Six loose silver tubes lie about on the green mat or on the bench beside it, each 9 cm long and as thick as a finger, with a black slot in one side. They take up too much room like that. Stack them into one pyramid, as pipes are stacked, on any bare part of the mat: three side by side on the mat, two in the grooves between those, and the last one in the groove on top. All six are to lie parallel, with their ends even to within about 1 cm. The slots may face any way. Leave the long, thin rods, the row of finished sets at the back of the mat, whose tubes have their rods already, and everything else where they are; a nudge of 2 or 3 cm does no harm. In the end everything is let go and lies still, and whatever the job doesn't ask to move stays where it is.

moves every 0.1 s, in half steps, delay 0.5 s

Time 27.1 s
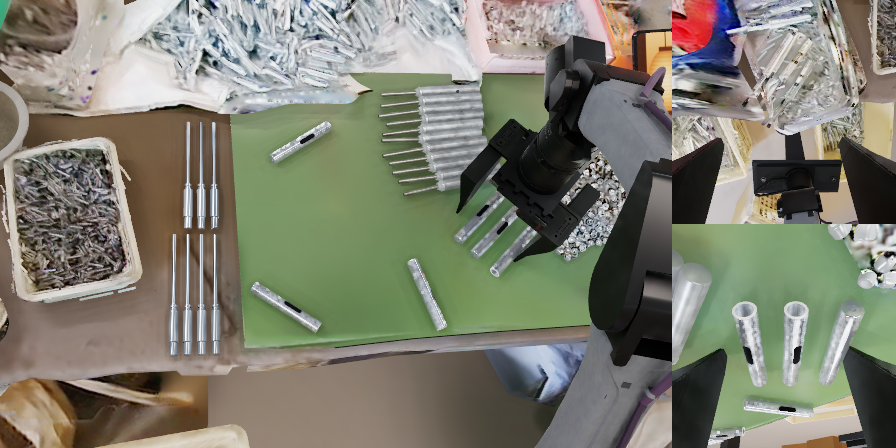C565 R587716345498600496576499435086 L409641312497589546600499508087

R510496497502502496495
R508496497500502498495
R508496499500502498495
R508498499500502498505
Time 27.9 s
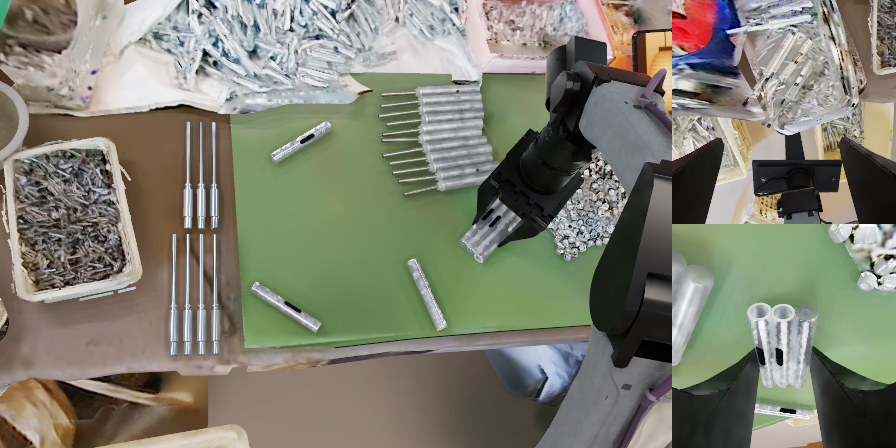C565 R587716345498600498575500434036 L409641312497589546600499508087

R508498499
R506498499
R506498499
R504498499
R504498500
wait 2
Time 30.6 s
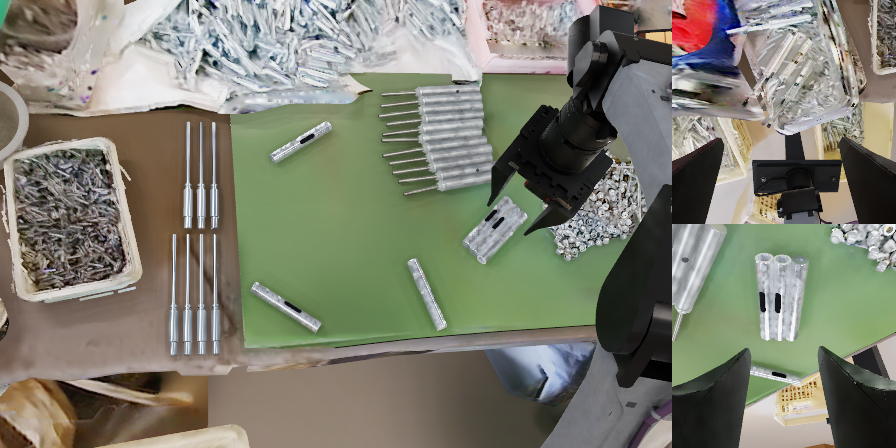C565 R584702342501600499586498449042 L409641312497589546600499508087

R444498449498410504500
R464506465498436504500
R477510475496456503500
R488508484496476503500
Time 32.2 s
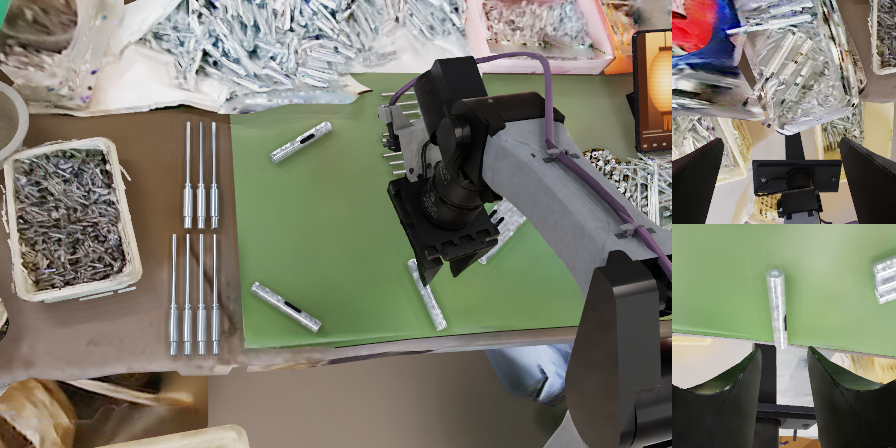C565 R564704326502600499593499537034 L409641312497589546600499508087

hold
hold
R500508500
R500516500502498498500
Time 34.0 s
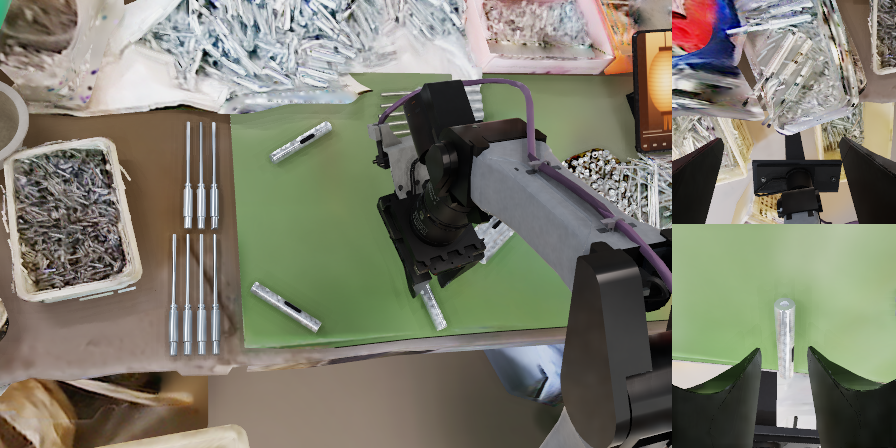C565 R563713326500600501592500539034 L409641312497589546600499508087

R502502500
hold
hold
hold
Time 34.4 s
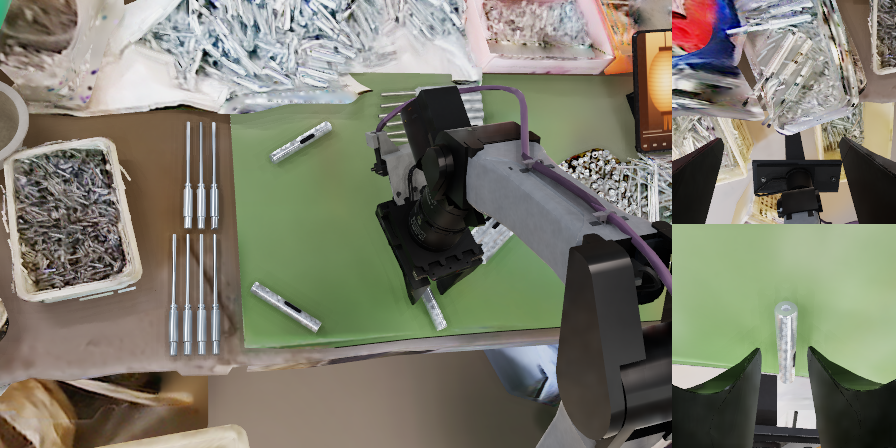C565 R563715325501600498592500539034 L409641312497589546600499508087

hold
R502500500500500500466
R500500500500500500466
R500500500500500500485
R500500500500500500489
R500500500500500500489
R500500500500500500489
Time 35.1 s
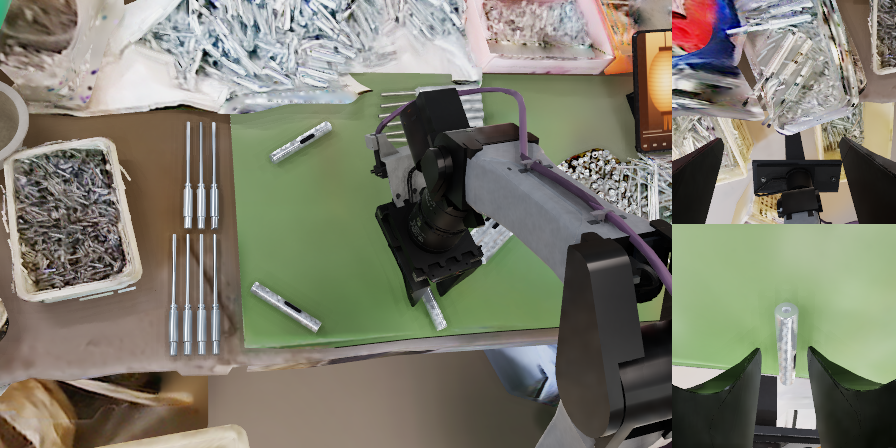C565 R564715325501600498592500539015 L409641312497589546600499508087

R499478508502500500490
R496456516504500500490
R480418518506492503490
R463386526512486503490
R420388528515466506490
R388402528517450506490
R356436520515434508490
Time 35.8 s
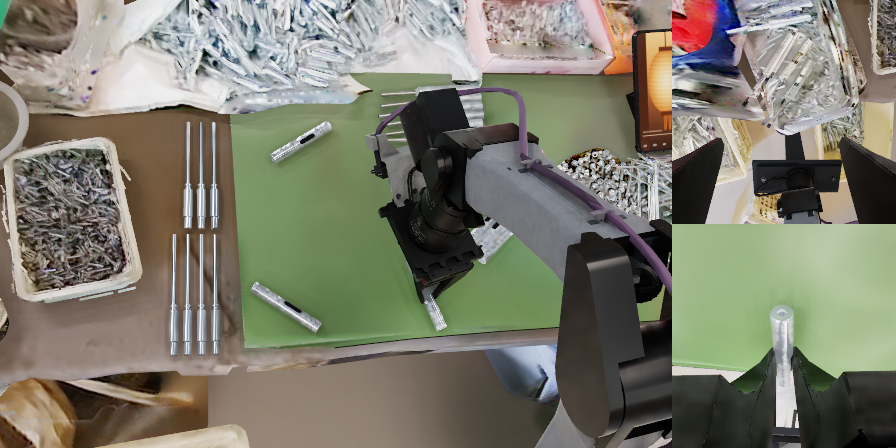C565 R564715323502600495592500539012 L409641312497589546600499508087

R343464513509424505490
R364494507504432502490
R388506506502442500490
R435522504502464500490
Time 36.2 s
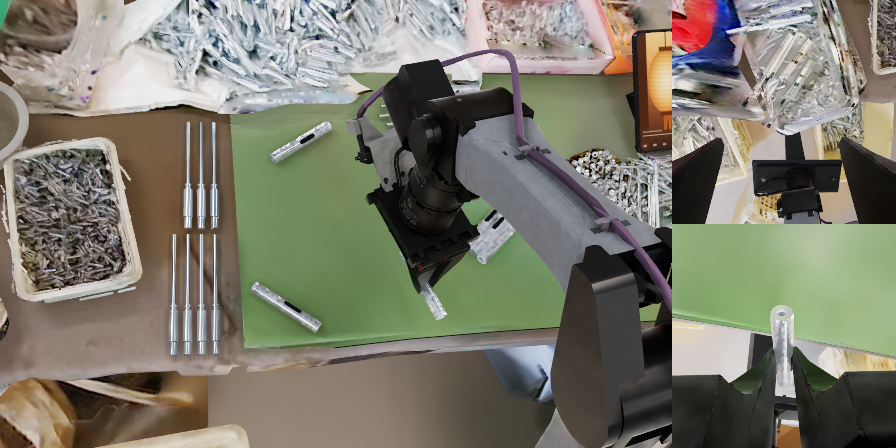C565 R554701325502600496585500552012 L409641312497589546600499508087

R468538502500478500490
R488530502500490500490
R499522496
R500508496
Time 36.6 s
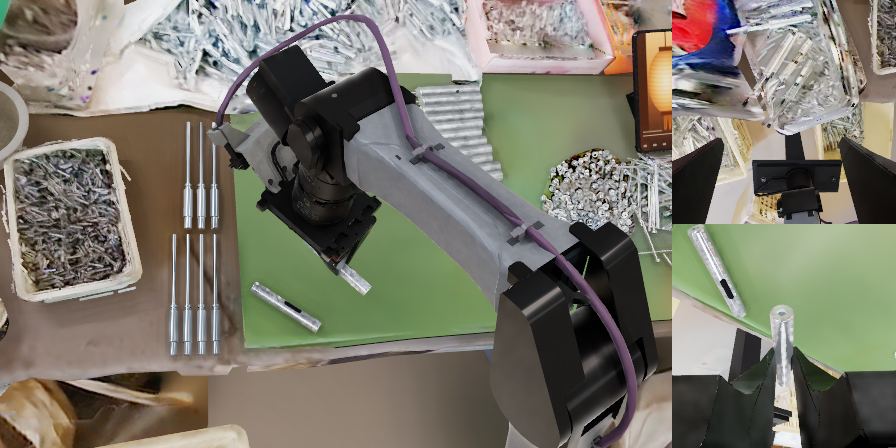C565 R529701325502600498557500582012 L409641312497589546600499508087

hold
hold
hold
hold
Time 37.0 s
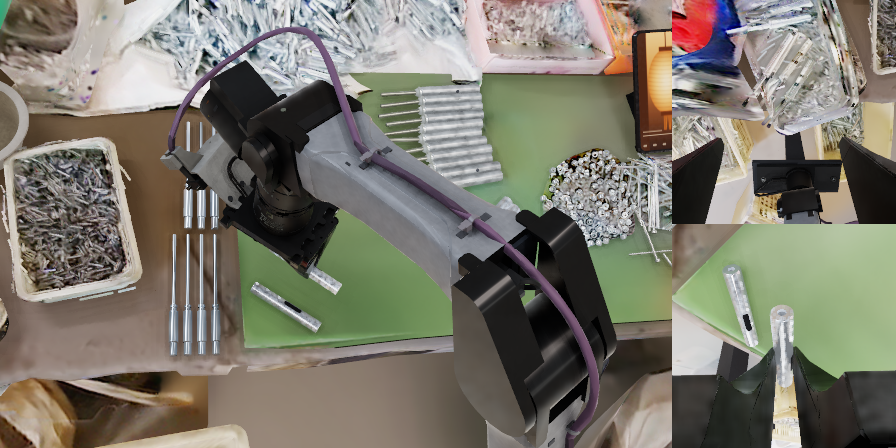C565 R526705325502600498552500585012 L409641312497589546600499508087

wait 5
R499508496
R497516494500498500490
R497534494500496500490
R497546494
R501548494
R503542494
R502524496
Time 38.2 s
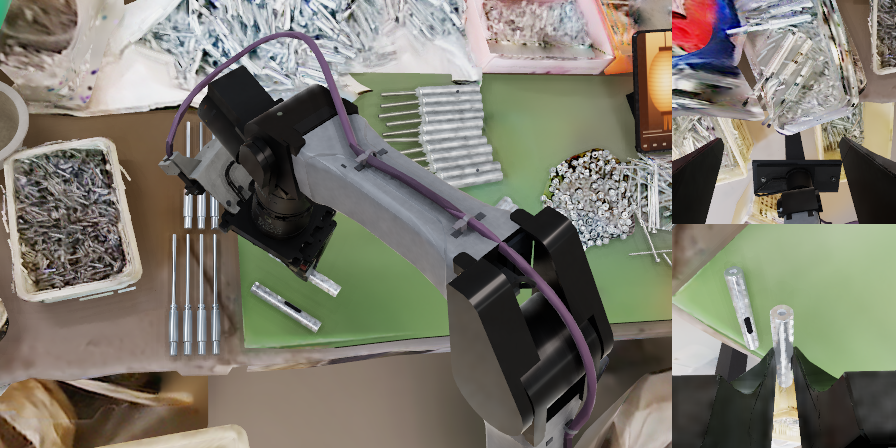C565 R526706325502600499551500586012 L409641312497589546600499508087

R500512498
hold
hold
hold
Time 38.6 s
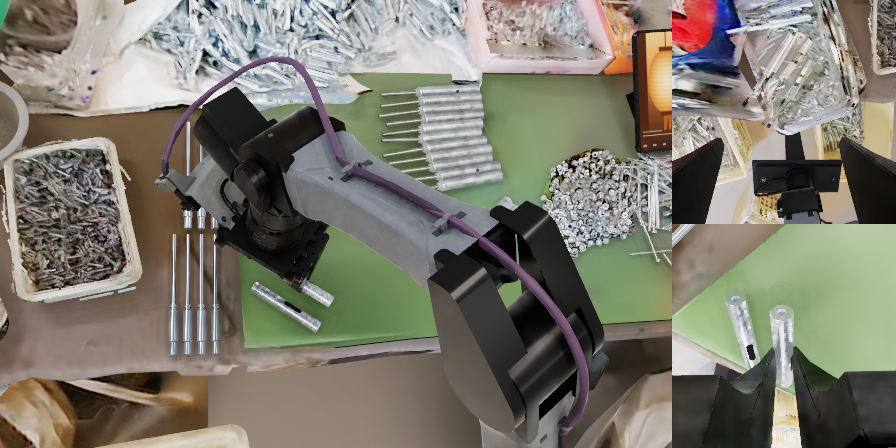C565 R525714324502600499550500587012 L409641312497589546600499508087

hold
R500502500500500500514
R500502500500500500509
R500500500500500500507
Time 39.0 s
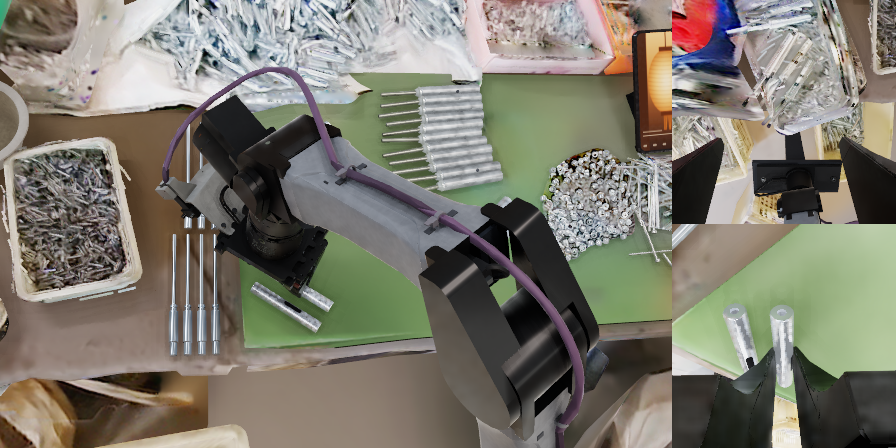C565 R525715324502600498550500587012 L409641312497589546600499508087

hold
hold
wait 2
R495486505502500502500
R490470513504500502500
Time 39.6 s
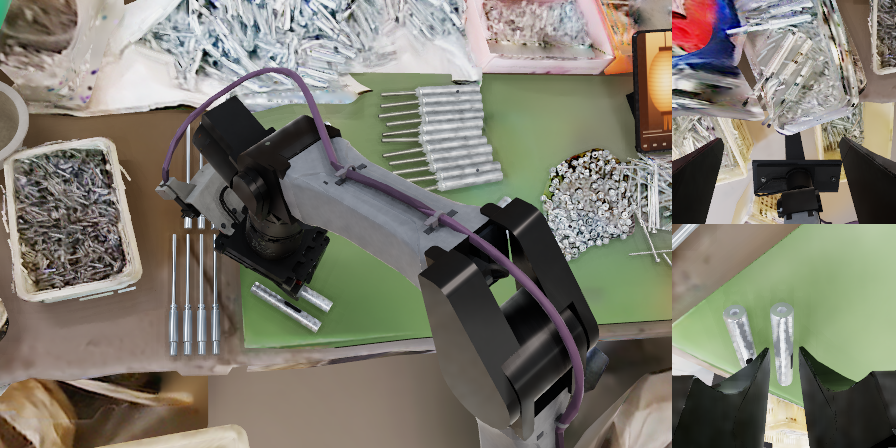C565 R525716324502600499550500587021 L409641312497589546600499508087

R490456513
R488444517505500505500
R486450518507500507500
R486458516507500507500
R487470504507500507539
R489478495505500505539
R487478488505500505523
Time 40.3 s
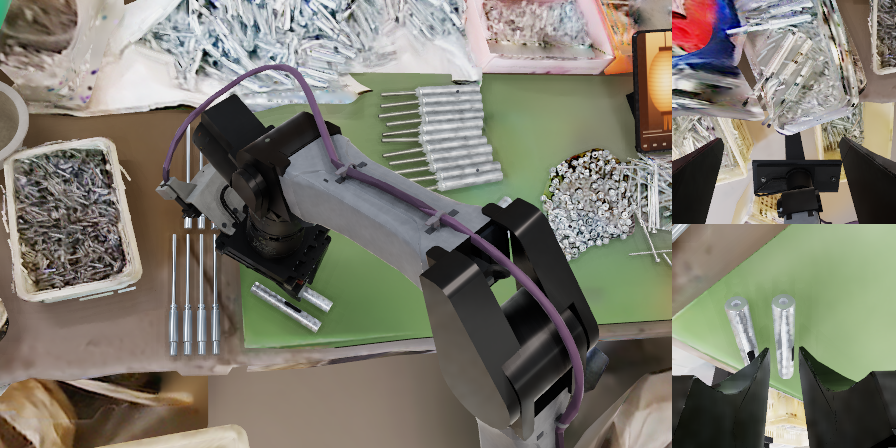C565 R526713323504600497550501587021 L409641312497589546600499508087

R486478486505502505500
R489482493505502505500
R490484501507504507500
R496496503507504505500
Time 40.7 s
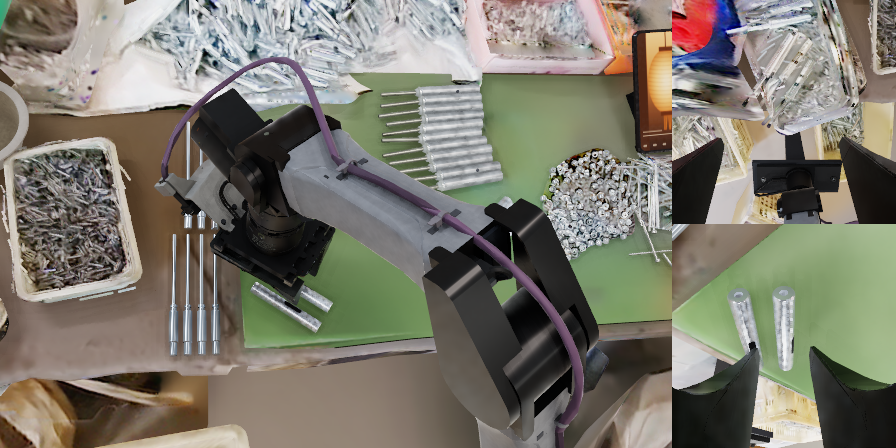C565 R525712323504600497549501587059 L409641312497589546600499508087

R496508503505504505500
R498508504505504505500
R498506502503504504500
hold
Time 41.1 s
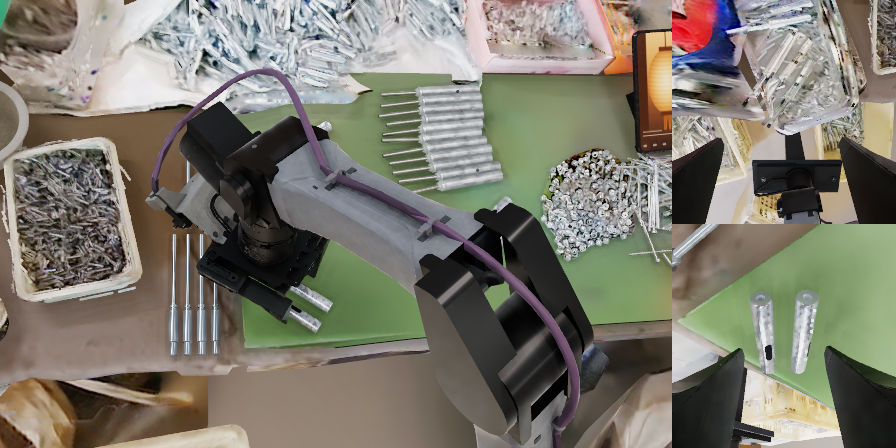C565 R524714321505600496547501588060 L409641312497589546600499508087

hold
hold
hold
R500498500500504502460
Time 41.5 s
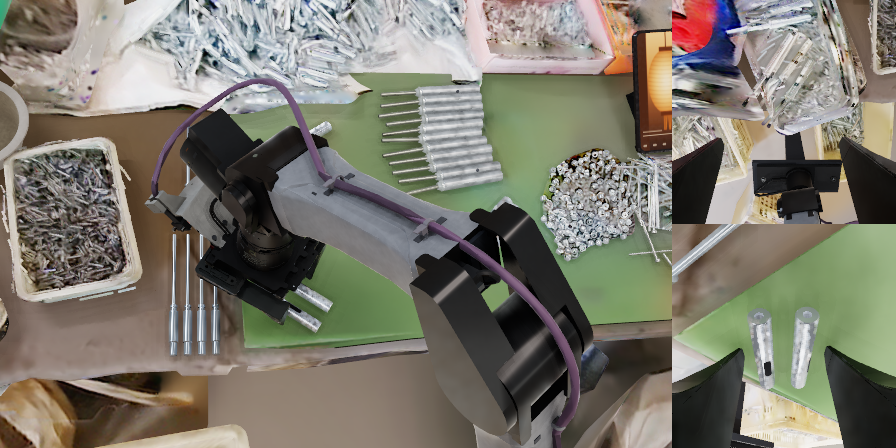C565 R524716321503600498548500588060 L409641312497589546600499508087

R500498500500504502460
R500498498500504502469
R500498496500504502489
R500498496500504502490
R500498496498504502490
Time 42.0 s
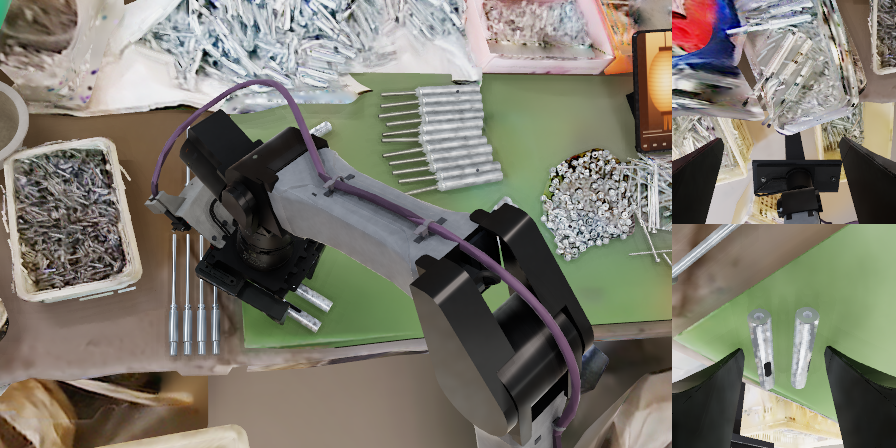C565 R524716321503600499548499588034 L409641312497589546600499508087

R496476501500504502490
R489454507501504504490
R498418514503512506490
R503384527507520509490
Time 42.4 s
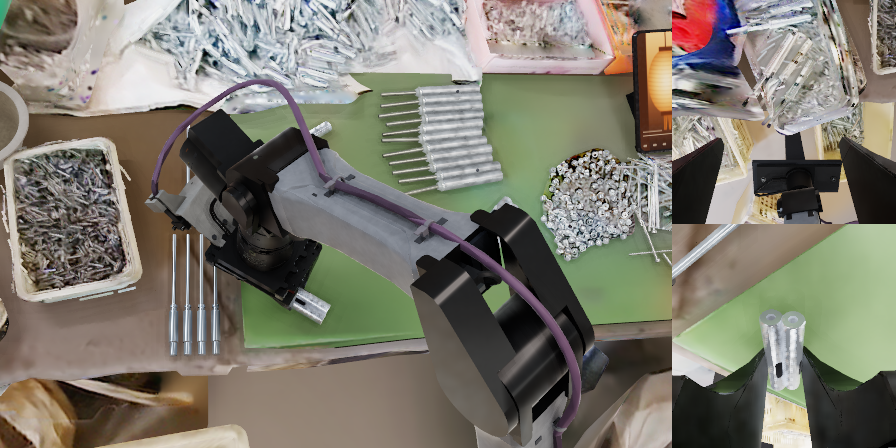C565 R524716322503600499548499588024 L409641312497589546600499508087

R529382546513544512490
R555394561517566512490
R591432562513588508490
R612462556509600505490
R620474553508608503490
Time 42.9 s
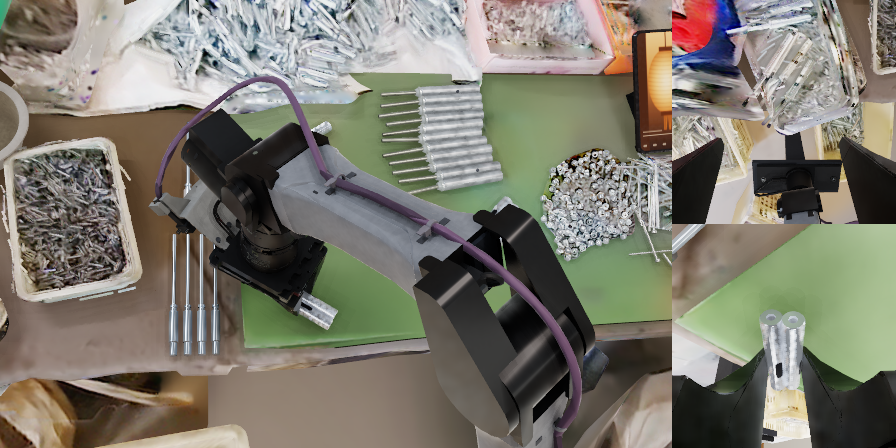C565 R527709320506600494552502585024 L409641312497589546600499508087

R625478548506612503490
R618468559510612503490
R617458567512612503490
R616460569514612502490
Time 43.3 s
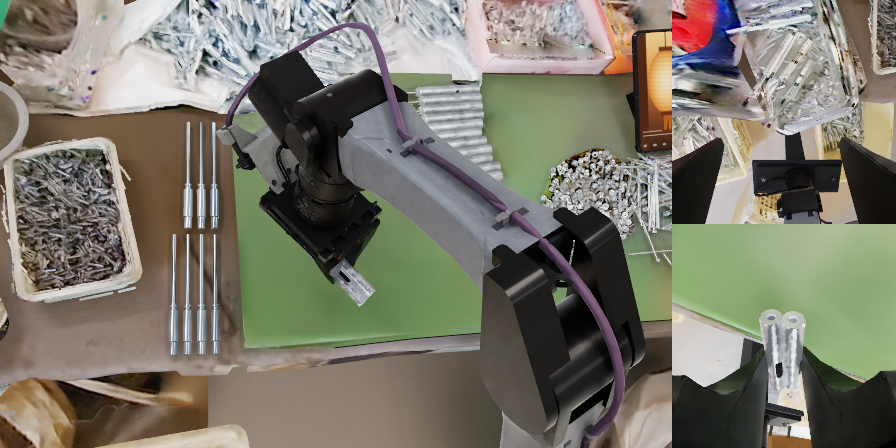C565 R540702328503600496580500560024 L409641312497589546600499508087

R616462575514612502490
R607478564508602501490
R598488556504594500490
R568514539502570500490
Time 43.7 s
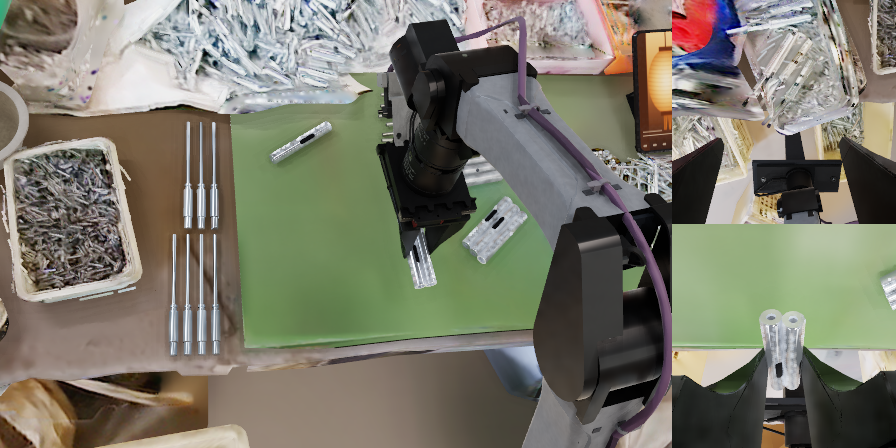C565 R566702336501600495600499498024 L409641312497589546600499508087

R543534526502550500490
R522532517502530500490
R508528503498516500490
R502516498498510500490
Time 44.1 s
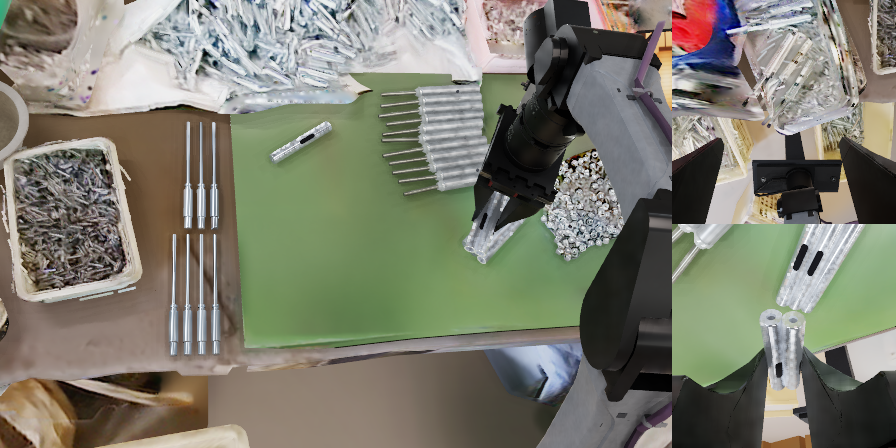C565 R583700343500600498588499452024 L409641312497589546600499508087

R504506502500506500490
R504500502
R504498502
R504498502
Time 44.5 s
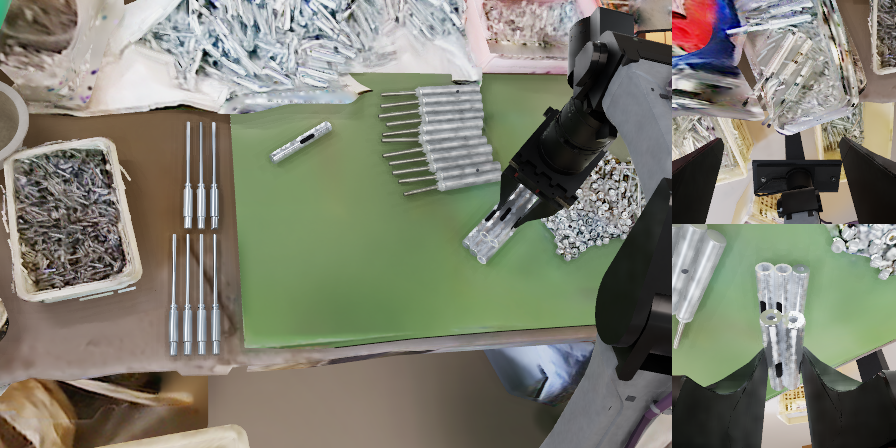C565 R588706346500600498576498435024 L409641312497589546600499508087

R504498502
R504498502
R502498502
R502498502
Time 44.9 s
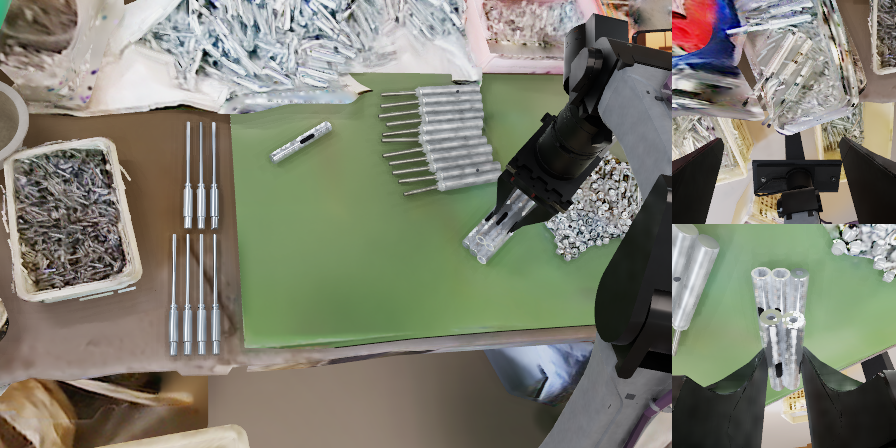C565 R588707345500600498575498434024 L409641312497589546600499508087

R502498502
R502498502
R502498502
R502498502
R502498502
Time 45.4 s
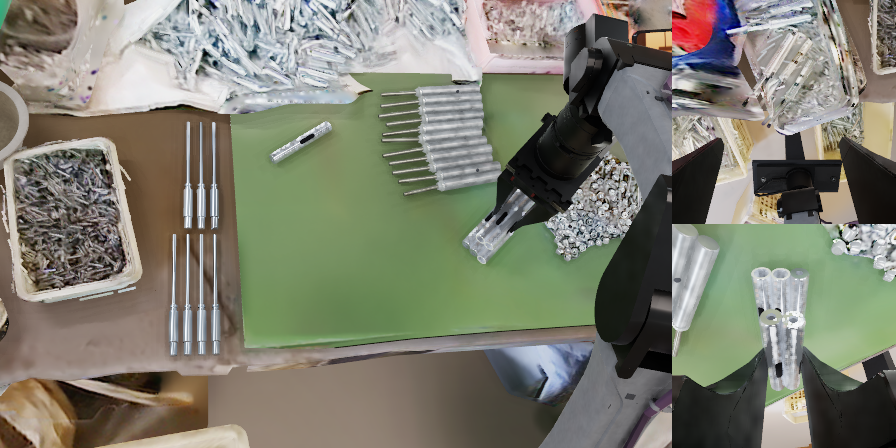C565 R589707345500600497575498434024 L409641312497589546600499508087

R502498502
R502498502
R501498504
R500498504
R500496504
R500496504
R500496504
R500496504
R500496502
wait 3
R498504500
R498508498
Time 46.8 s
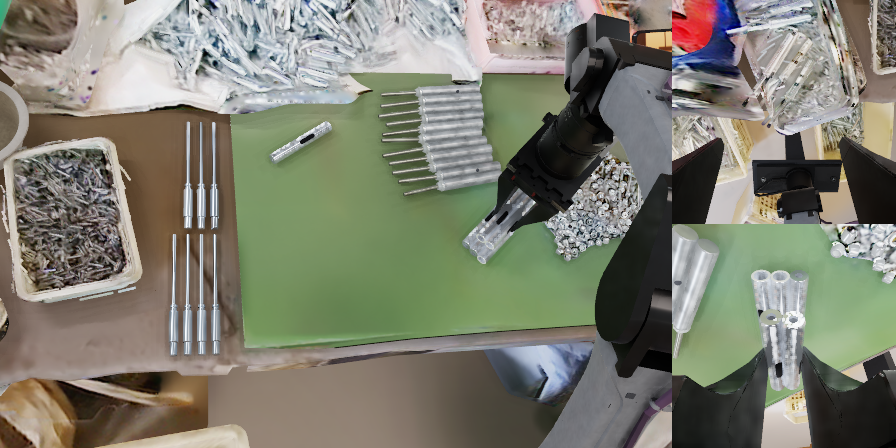C565 R589707346500600498575499433024 L409641312497589546600499508087

R497520496
R497534496
R495540489
R497544479492500501490
R497536477492500501490
R497528479492500501490
R497522479492500501490
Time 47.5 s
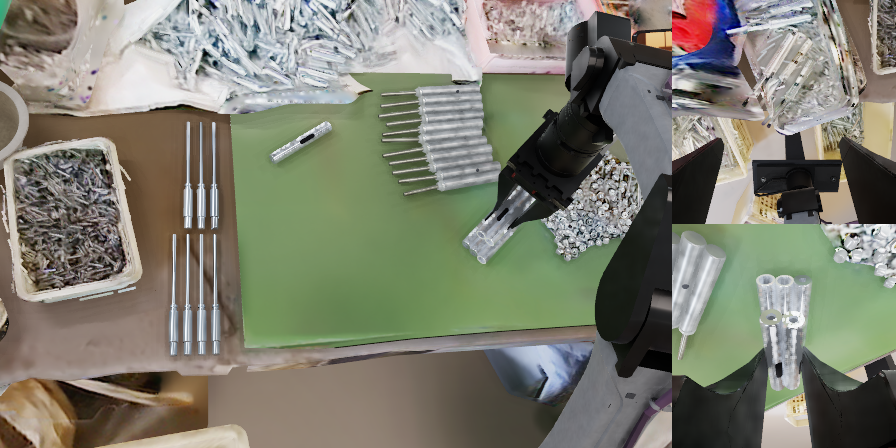C565 R589708348501600501575501433024 L409641312497589546600499508087

R496520481494500501490
R496520481494500501490
R496518481494500501490
R496514485
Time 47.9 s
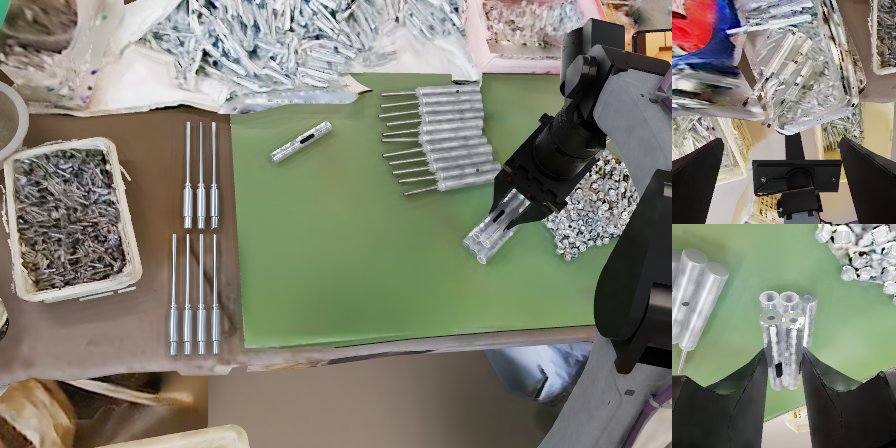C565 R589711348500600501575500433024 L409641312497589546600499508087

R499508492
R499506496
hold
hold
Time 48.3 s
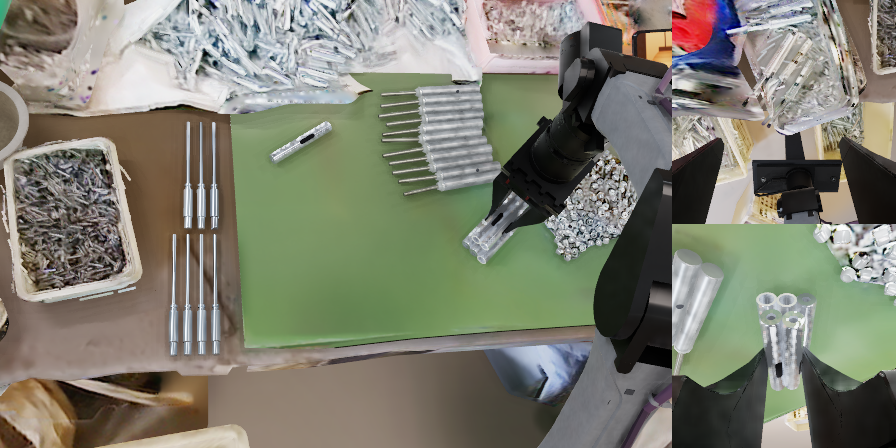C565 R589712346500600499575499433024 L409641312497589546600499508087

hold
hold
hold
R500500502
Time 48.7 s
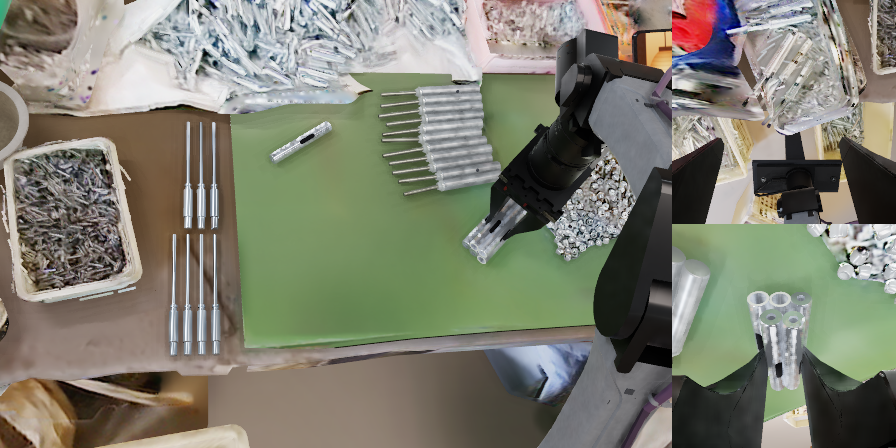C565 R588713345500600498575499433024 L409641312497589546600499508087

R498500502
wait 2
R500500502500500500519
R500500502500500500519
R500500502500500500515
R500498504
R500496504
R500496504
R500496504
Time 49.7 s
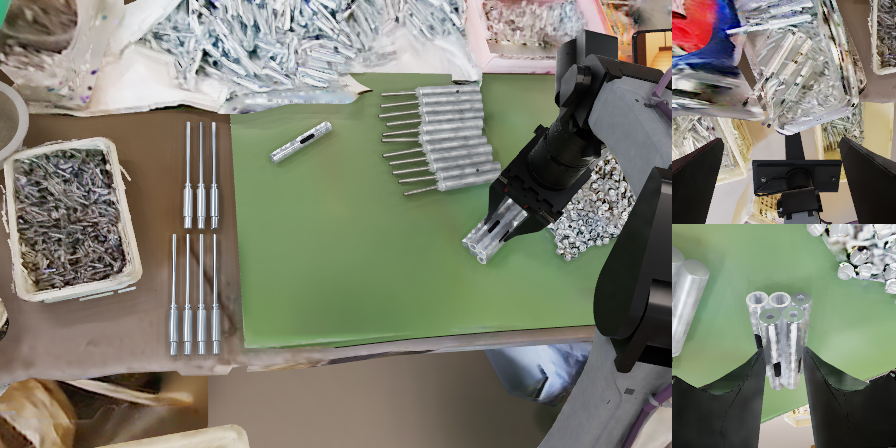C565 R588713345500600497574498433041 L409641312497589546600499508087

R501474510504500499500
R502454518
R502422518506500499500
R502400518508500499500
R486410518510500499500
R473420525514502500500
R433440536516504502496
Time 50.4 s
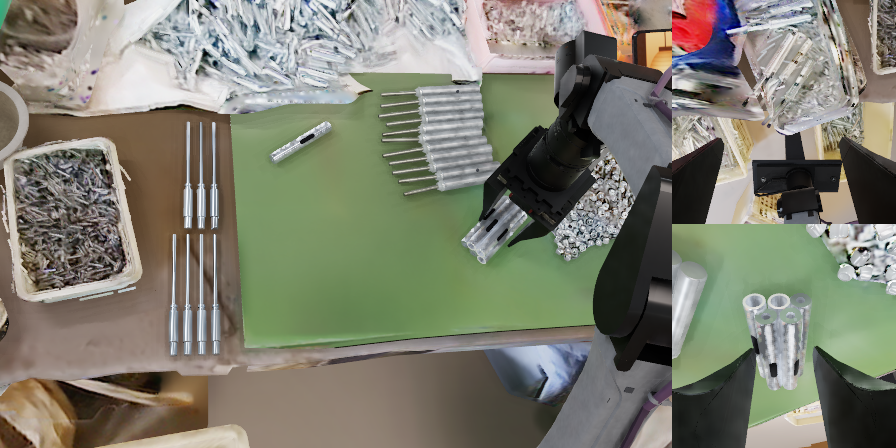C565 R588712345500600496574498433042 L409641312497589546600499508087

R402452546516508502500
R368462560518512504493
R349474564515518508495
R341490563509522509500
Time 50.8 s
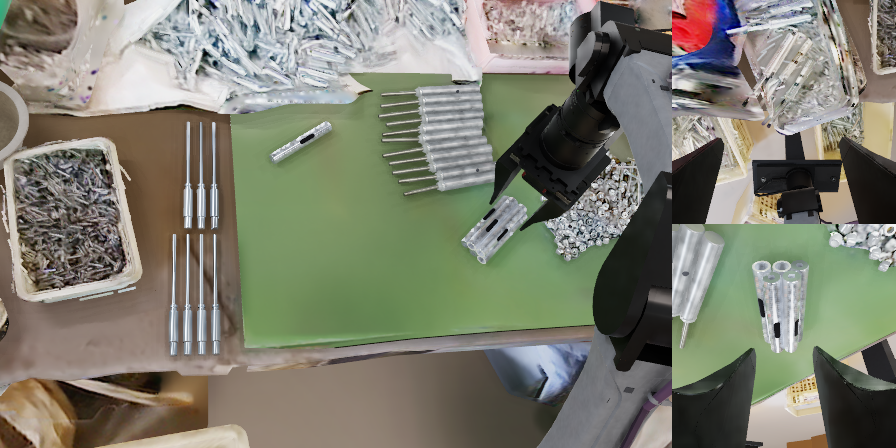C565 R586701348500600496574498433042 L409641312498589546600499508087

R341498561507524509500
R347496562507526507500
R353492560509526507500
R383500550509522505500
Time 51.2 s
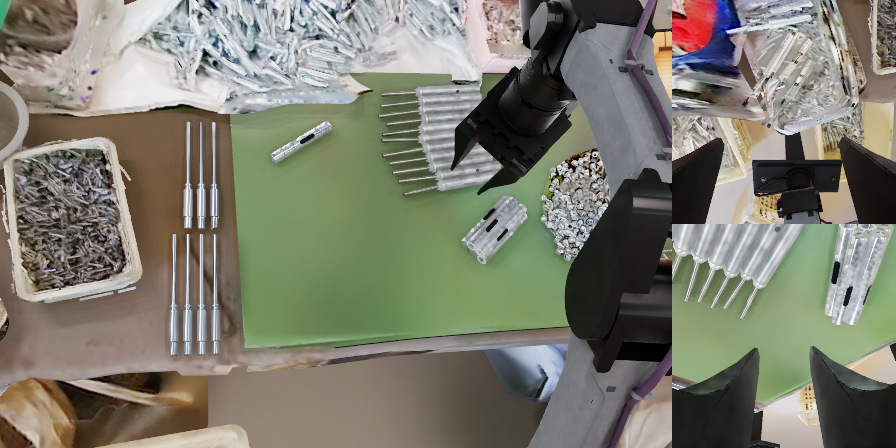C565 R568696356498600506573505432035 L409641312498589546600499508087

R412510541507520505500
R455530521500516500500
R485544508498512498500
R500534500496508498500
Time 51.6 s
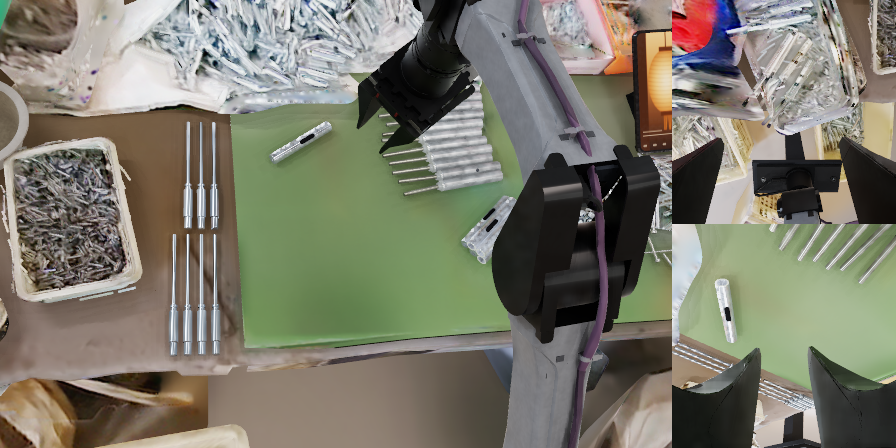C565 R541697366494599509568510427035 L409641312498589546600499508087

R505522495497504496500
R505510495
R505510495
R505510495
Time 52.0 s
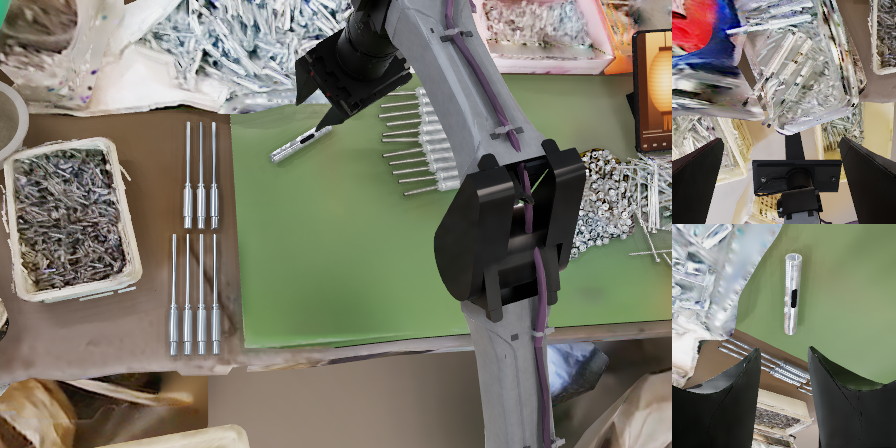C565 R529702371493599511562513422035 L409641312498589546600499508087

R505510495
R505510495
R505508495
R502506496
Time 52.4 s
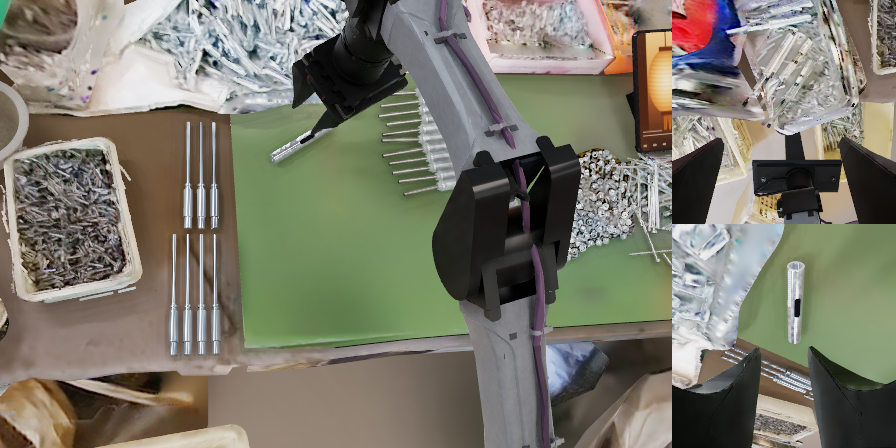C565 R529703371493599511561513422035 L409641312498589546600499508087

R502504498
R500504498
hold
hold
hold
